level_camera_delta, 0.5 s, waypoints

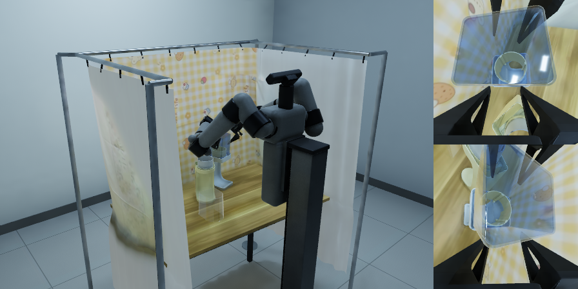R 48 720 2055, -66 73 -17, -71 -54 45, 57. L -23 720 1957, 22 76 62, 82 19 -53, 56. Camera 981, 0 34 94, 100 0 0

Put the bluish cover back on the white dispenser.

R486508485495496497499 L515496505499504493499
